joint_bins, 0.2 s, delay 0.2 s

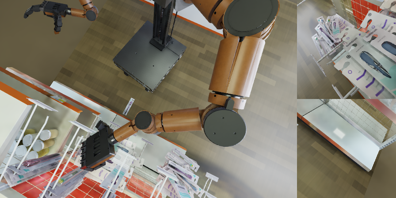R joints 93 -100 53 32 -82 -117 -9, 483 -551 721, 70 13 -71, -14 99 5, 150, tips -94 -46 167, -185 -207 114, -161 -231 111, -37 -90 44, -19 -109 35. L joints -148 -46 -12 69 -154 24 -78, 818 342 876, 1 35 -94, 99 14 6, 84, tips -95 67 155, -127 155 153, -103 175 152, -37 90 43, -18 109 35. Torso joints 611. Base. Head 24 29. Camera 590 440 1605, -14 -11 -98, -61 79 0

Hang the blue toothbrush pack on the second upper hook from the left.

128 128 128 128 128 128 128 255 128 128 128 128 128 128 128 128 128 128 128 128 128 128 128 121 124 137 124 123 133 120 142 128 128 128 128 128 128 128 128 128 128 128 128 128 128 128 128 128 128 128 128 128
